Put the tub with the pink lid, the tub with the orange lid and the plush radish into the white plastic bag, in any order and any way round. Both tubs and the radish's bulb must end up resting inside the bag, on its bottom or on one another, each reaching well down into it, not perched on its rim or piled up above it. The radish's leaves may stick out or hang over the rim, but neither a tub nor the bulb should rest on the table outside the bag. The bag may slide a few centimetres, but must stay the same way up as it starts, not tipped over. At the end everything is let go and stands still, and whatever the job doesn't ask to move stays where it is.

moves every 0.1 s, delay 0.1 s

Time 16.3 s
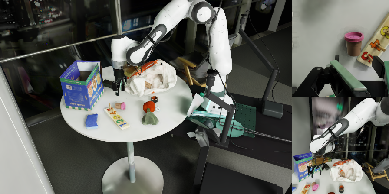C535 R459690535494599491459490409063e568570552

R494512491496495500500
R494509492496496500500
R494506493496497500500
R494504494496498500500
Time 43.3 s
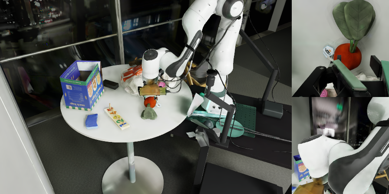C535 R504691522498595531400499498056e595560543

R496501491503503498500
R497501491503503498500
R497501491504503498500
R498500492503502498500
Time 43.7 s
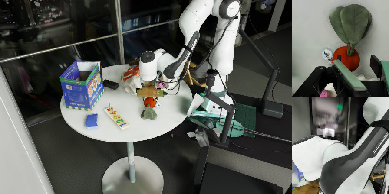C535 R503691520500595532400500501056e591561543

R499500494503501499500
R501499497
R502498498
R503497499
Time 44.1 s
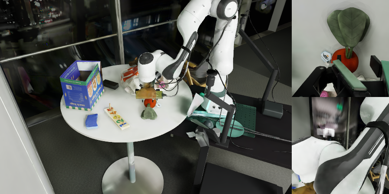C535 R502692519501595532400500502056e589561543

R503497499
R502497498
R501498499
hold
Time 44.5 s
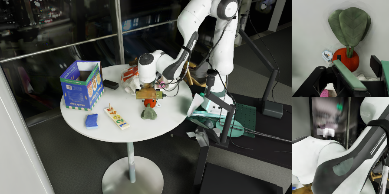C535 R502691519501594534400501502056e589561543

hold
hold
hold
R500515507
R501526512
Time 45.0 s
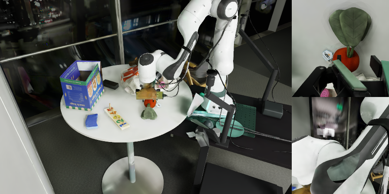C535 R502691519501594535400501502056e587562543

R501527512
R501531511
R501529509
R501527508497500501500
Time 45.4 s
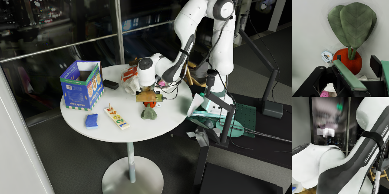C535 R503699523503593536400502502056e583563543

R501523507497500501500
R501518505497500502500
R500515504497500502500
R501513503497499502500
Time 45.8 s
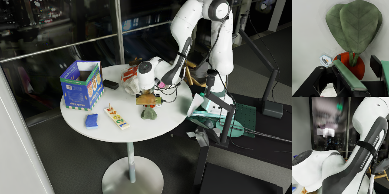C535 R503704524503593536400503503056e579564544

R501512503497499502500
R501512503498499502500
R501513503498500502500
R502512503497500502500
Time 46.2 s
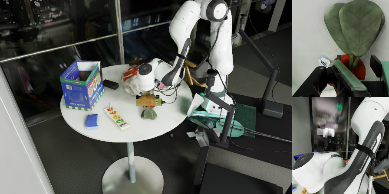C535 R503706525503593536400503502056e578565544

R502509501497500502500
R502506501497500502500
R501504500497499502500
R501503500497499502500
